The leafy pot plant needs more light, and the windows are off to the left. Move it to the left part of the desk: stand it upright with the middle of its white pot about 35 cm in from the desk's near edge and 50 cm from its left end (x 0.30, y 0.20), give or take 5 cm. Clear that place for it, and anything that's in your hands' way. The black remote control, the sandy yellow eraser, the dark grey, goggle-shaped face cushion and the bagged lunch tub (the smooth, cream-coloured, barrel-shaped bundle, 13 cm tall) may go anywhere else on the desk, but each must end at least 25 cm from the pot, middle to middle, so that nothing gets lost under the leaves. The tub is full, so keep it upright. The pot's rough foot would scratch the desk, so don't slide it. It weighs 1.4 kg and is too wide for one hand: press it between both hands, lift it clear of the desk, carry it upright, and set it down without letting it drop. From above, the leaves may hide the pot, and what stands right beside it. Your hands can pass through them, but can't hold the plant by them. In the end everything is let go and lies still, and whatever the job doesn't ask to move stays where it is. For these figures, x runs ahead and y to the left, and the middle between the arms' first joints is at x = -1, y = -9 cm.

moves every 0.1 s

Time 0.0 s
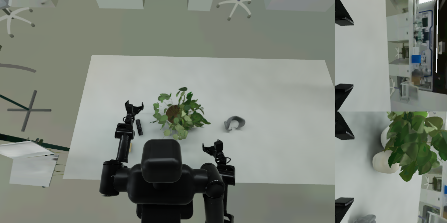C570 R581809303482560578597498524108e564748182 L439806386515527595599501484107e426773248

R495506504499503500490
R489512508499506500490
R474524519499512501465e493515512
R464536526498517502470e487524521
R452544530496518503470
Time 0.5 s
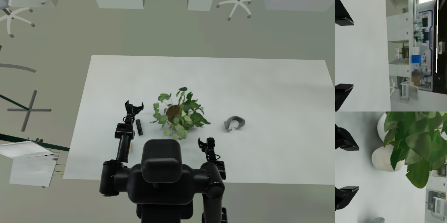C570 R573821310500563577600498502071e560754188 L439806386515527595599501484107e426773248

R451545534497521503486
R455537532498518503493e483528537
R462531526498514502500e496522535
R476521519499509501500
R481513513499504501500
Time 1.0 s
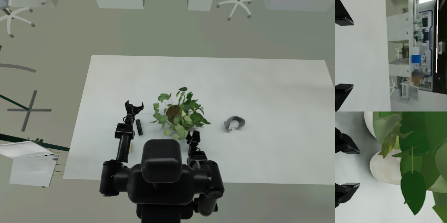C570 R557838322519567572597499475061e552765203 L439806386515527595599501484107e426773248

R493505506e503504509
R496501503e506502504
hold
hold
hold
R500503503
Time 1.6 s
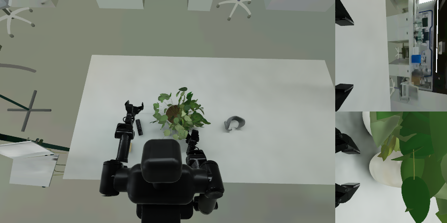C570 R556838323519567571597500474061e553766205 L439806386515527595599501484107e426773248

R501505506
R502511513e516506516
R503515519e520508524
R505517522
R504517523
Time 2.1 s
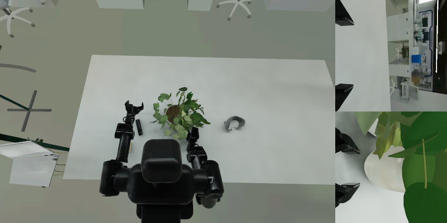C570 R557845330520567571597499474061e558770213 L439806386515527595599501484107e426773248

R503513519
R503508517e518504521
R503503515e523502520
R505501516
R504499519501498500500
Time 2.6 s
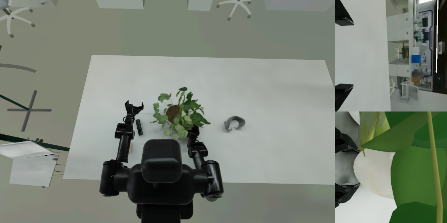C570 R559849338519567572597500475061e564771223 L439806386515527595599501484107e426773248

R506499523501496500500e518500522
R509499530501495500500e522499529
R510498535501494499500
R509497539502494499500
R508497540502494500500
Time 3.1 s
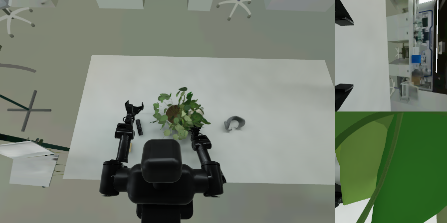C570 R563849353512566574599500484061e571771237 L439806386515527595599501484107e426773248

R508497541501494500500
R508497541501494499500
R507497541502494499500e506493540
R506497541502494500500e504491541
R505497539501494499500
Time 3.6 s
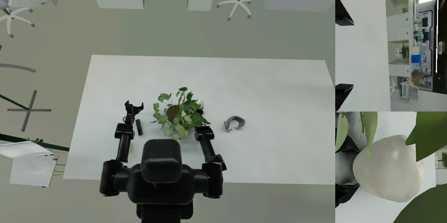C570 R567849372503565576600501495062e573769255 L439806386515527595599501484107e426773248

R504496538501495499500
R502496531501496500500
R500496525501497500500
R500498517
R499498511501498500500
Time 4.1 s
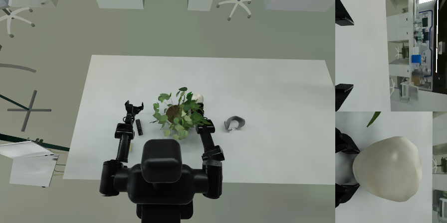C570 R568849383499565576600500501062e571765268 L439806386515527595599501484107e426773248

R499499506
R499499502
hold
hold
hold
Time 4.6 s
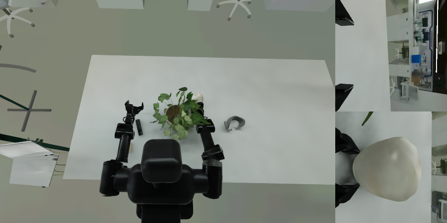C570 R568849384498564577600500502062e571765268 L439806386515527595599501484107e426773248

hold
R500496493 L501504494498498500500
R501492486 L502507487495497499500
R501489476499494499500 L506516470490494498484e493500477
R501487469498489499500 L506522458486490498484e492500470
R500487471497478497508 L512530447482490498472
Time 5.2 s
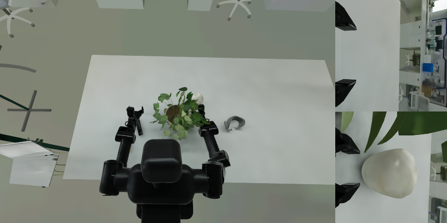C570 R566843376489565575599500515062e580765259 L440814373504543590600498496092e425773239

R496490474496470496508 L514531443480489497481
R499490479497468495512 L513531441480488497484
R497491482497468495508 L510529441481487497492e509498474
R496491485497468495510 L510530442481487496500e506497478
R495491486497468495506 L510530445481489498500
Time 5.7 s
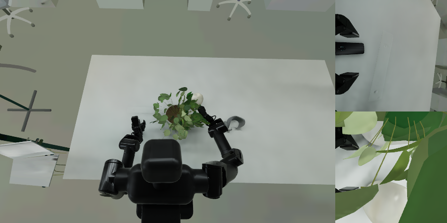C570 R562838365454571553574497568078e595756260 L444831343488572568598498520072e431773226

R494491487497468495500 L511524454484490497500
R492492488497468495500 L507519463488491498500
R490492490497468495500 L502513476492494499500e495498494
R490492491497469496500 L503509484494497499500e486499498
R489492495498475497500 L498504493
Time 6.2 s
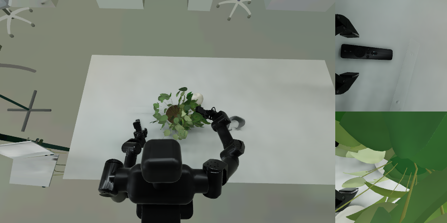C570 R556834357438577516524499597079e594750272 L446838329482583553595500531072e434772222

R491494497499479497500 L502501499
R494496498499486498500 Le484499502
R497498500499492499500 Le479499503
R500499500500497499500
hold
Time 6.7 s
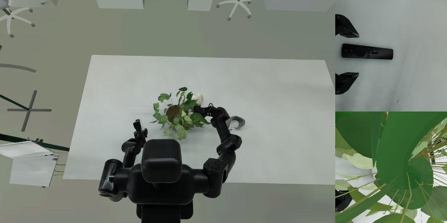C570 R553833356438579504506500600079e590748279 L446838329482583553595500531072e430772223

hold
R502502499
R502502499
hold
hold
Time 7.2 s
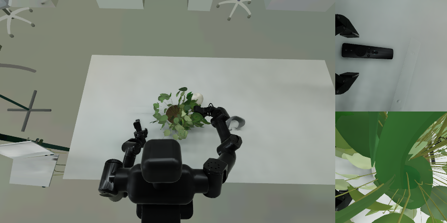C570 R553833356438579504506500600079e590748279 L446838329482583553595500531072e429772223

hold
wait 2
L496503504500501500500
L491507508500502500500
L487512513501503500500e477499516
L485516516501503500500e473499520
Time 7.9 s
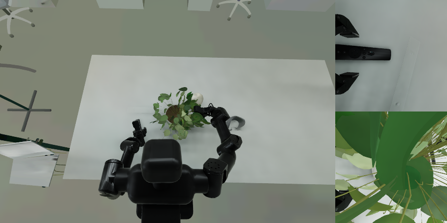C570 R553833356439579504506500600079e590748279 L443842333484583554596500528072e425772227

L489519515
L495518514
L497515511
L498511508e492500514
L500506504500500500460e492499509
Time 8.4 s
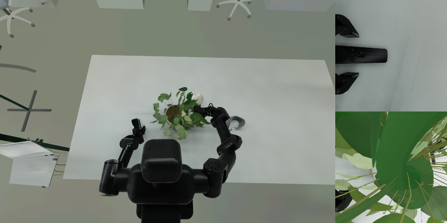C570 R553833356439579504506500600079e590748279 L440849338485583554596500527067e421772234

L499502501499500501460
L501500501500500500460
L501500501500500499460
L501501500500500500465
L501500499500500500465
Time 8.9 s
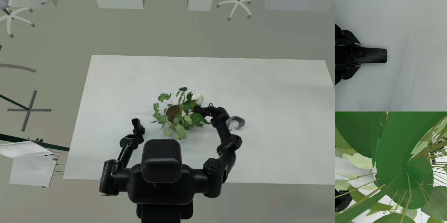C570 R553833356439579504506500600079e590748279 L440849339484583554596500527036e420772235

L501501499500500500465
L500496500
L500491500
L500482500
L498476502e488497499
L498480502e487496501
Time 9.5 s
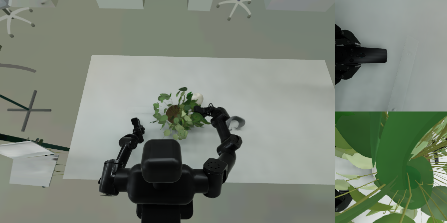C570 R553833356439579504506500600079e590748279 L440843338484583553596500528036e418772234

L498487502
L501493502
L500497501
hold
L499498501
L499498501
L499498501
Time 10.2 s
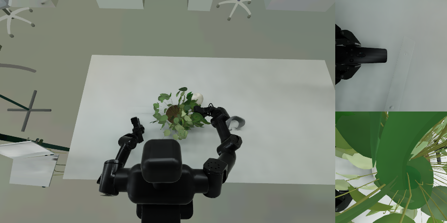C570 R553833356439579504506500600079e590748279 L440841338485583554596500527036e416771235

hold
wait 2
L499500507500501500490
L499500514500502500490
L497498532500505500490
L496497545500508500490
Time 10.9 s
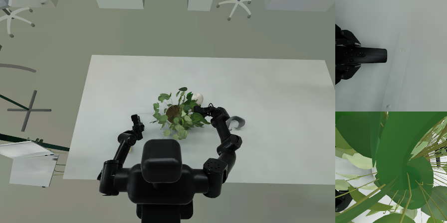C570 R553833356439579504506500600079e590748279 L440841346488583554598500522037e416771243

L492494559501509500490
L492494564501510500490
L491494567501510501490
L491493567501510501490
L492496562500510501490
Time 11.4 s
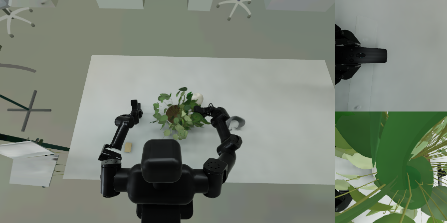C570 R553833356439579504506500600079e590748279 L438840376499583556600499504037e416764270

L492498557500510501490
L496507538500506501490
L497514522
L500520506
L500518501
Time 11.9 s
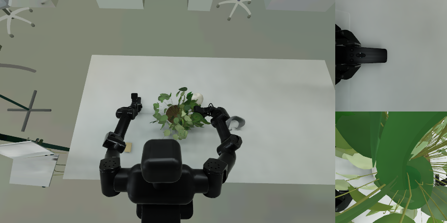C570 R553833356439579504506500600079e590748279 L437845390502583556600500497037e423756287

L501514500
L502512500
L501506501500501500526
L501502501500501500526
L500500500500500500523
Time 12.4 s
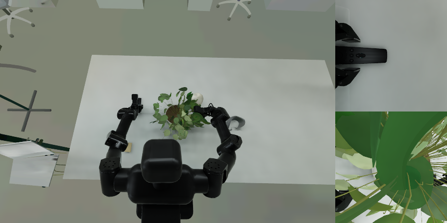C570 R553833356439579504506500600079e590748279 L437849390502583556600500497057e426755289

L501500500500500500507
hold
hold
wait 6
L500494496
L500487491
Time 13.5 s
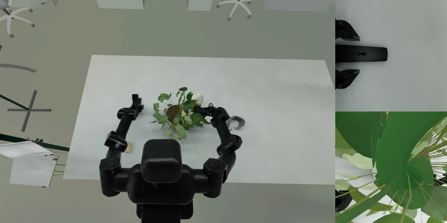C570 R553833356439579504506500600079e590748279 L437848389502583555600500496060e423757286

L498474479
L498465468
L495475452500501500508
L493488441498502500508
L489500430496502500513
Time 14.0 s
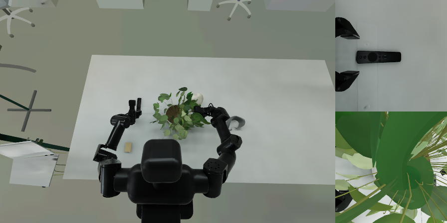C570 R553833356439579504506500600079e590748279 L434837368502584554600500495068e407763265

L489500431496502500509
L489502429496502500512
L490502430497501500508
L489502429496501500508
L489502428496502500500
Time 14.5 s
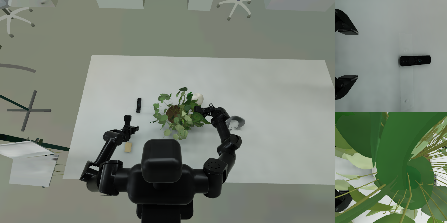C570 R553833356439579504506500600079e590748279 L428837334504587549600500493082e394760238

L488501429496502501500
L489502428495502501500
L490502430496501500500
L490502431496501500500e489467452
L492502439496502500500e493470460
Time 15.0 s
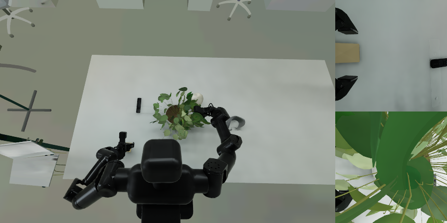C570 R553833356439579504506500600079e590748279 L422838301505590543600500490084e384746215

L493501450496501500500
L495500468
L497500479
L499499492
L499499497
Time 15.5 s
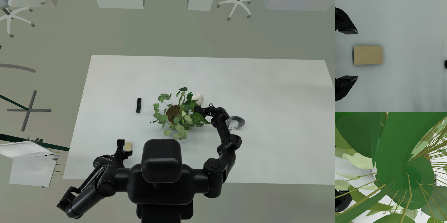C570 R553833356439579504506500600079e590748279 L419838288504591540599500490084e383739207

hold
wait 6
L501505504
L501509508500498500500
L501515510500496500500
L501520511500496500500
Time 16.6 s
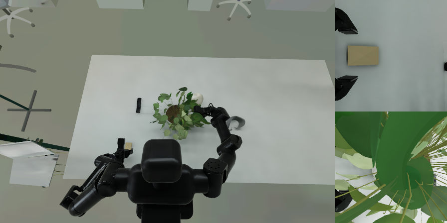C570 R553833356439579504506500600079e590748279 L419842292503591541600500493084e385742208

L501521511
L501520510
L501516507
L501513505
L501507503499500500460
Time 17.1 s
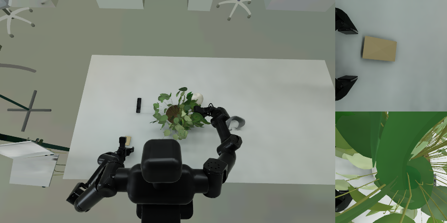C570 R553833356439579504506500600079e590748279 L419850296503591541600500494079e388748212

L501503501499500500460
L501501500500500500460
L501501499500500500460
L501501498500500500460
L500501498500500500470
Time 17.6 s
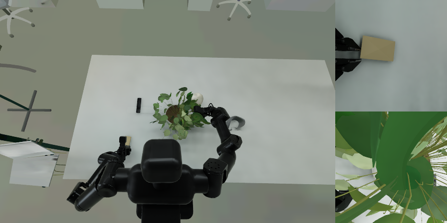C570 R553833356439579504506500600079e590748279 L419849297503591542600500494007e388749213

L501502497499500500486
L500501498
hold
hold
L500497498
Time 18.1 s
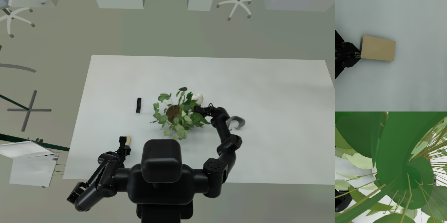C570 R553833356439579504506500600079e590748279 L420850296503591541600500494000e388748212

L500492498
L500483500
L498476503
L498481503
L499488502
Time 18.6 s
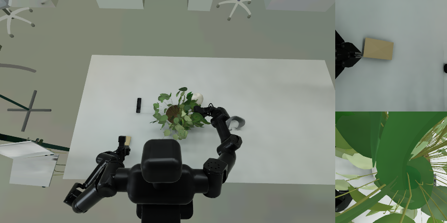C570 R553833356439579504506500600079e590748279 L420843295503592540600500494000e386746211

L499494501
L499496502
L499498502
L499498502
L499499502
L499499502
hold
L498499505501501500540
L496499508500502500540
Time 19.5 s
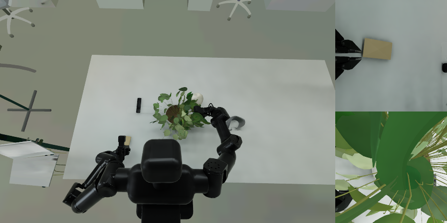C570 R553833356439579504506500600079e590748279 L420841296503591540600500493018e385745212

L495500511500503500540
L494501513500504500540
L494501513500504500540
L495501512500503500533
L495502511500503500517
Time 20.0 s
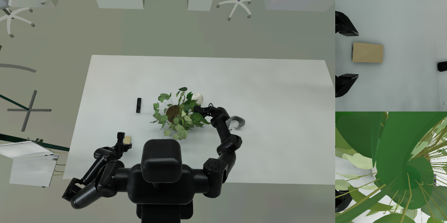C570 R553833356439579504506500600079e590748279 L417841303506591540599500487080e383746217

L496503510500504500507
L496506510500503500500
L498510510
L499515509
L502518509
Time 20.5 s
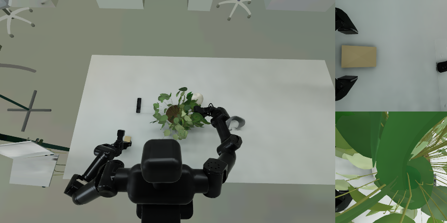C570 R553833356439579504506500600079e590748279 L415846308507591540599500484084e383748222

L503517506
L503513505
L502507503500501500460
L501503501500501500460
L501501500500500500460
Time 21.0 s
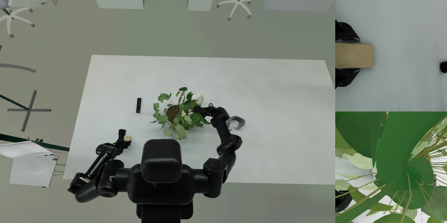C570 R553833356439579504506500600079e590748279 L416850310507591540599500483052e385751224

L501501499500500500460
L500501499500500500460
L501501499500500500460
L501501499500500500460
L501496499
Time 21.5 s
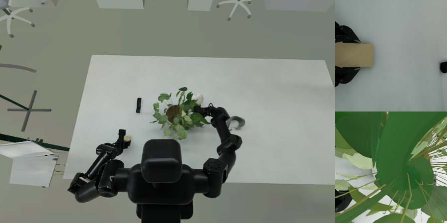C570 R553833356439579504506500600079e590748279 L416850310507591540599500483048e385751224

L501492499
L500483500
L498477502
L498481503
L499487502
